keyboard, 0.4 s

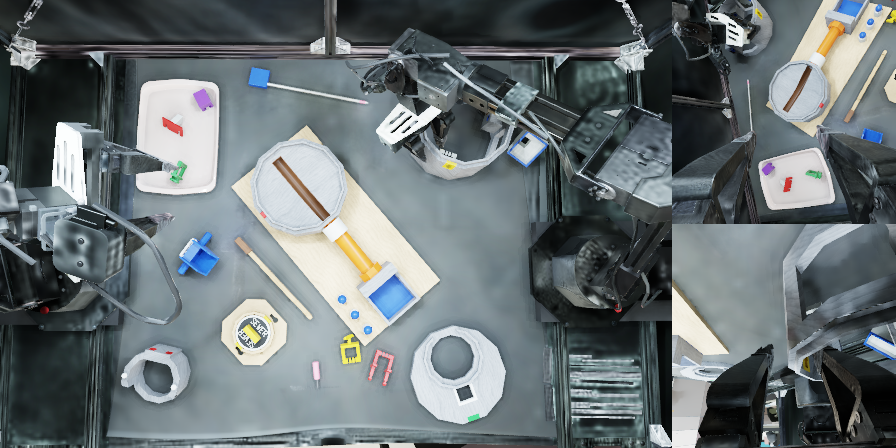R 180 756 208, 33 87 -38, 76 0 65, 33. L -184 499 86, 65 73 20, -21 42 -88, 52. Camera 846, 2 99 10, 100 -2 0

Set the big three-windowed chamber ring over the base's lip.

R> r1 x33
